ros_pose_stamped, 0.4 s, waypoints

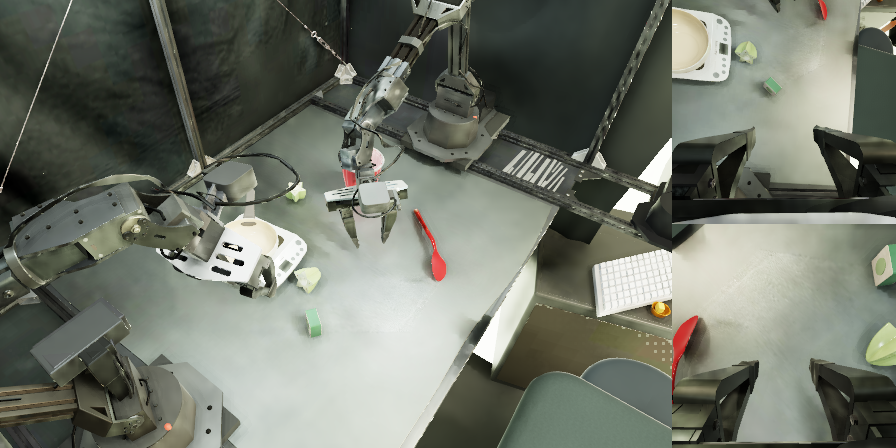R -67 -8 79, -34 26 -90, 67 75 -4, 45. L -60 281 241, -15 -48 -86, -96 -13 24, 54. Camera -383 514 751, 42 -55 -72, -79 -61 0
right_pose: {position: {x: -0.0667, y: -0.0077, z: 0.0787}, orientation: {x: -0.352, y: -0.910, z: -0.062, w: 0.211}}
right_gripper: {position: 0.0450}
left_pose: {position: {x: -0.0600, y: 0.2805, z: 0.2413}, orientation: {x: 0.744, y: -0.615, z: 0.098, w: 0.242}}
left_gripper: {position: 0.0544}

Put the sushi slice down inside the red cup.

right_pose: {position: {x: -0.0546, y: 0.1543, z: 0.0717}, orientation: {x: -0.317, y: -0.912, z: -0.090, w: 0.243}}
right_gripper: {position: 0.0462}
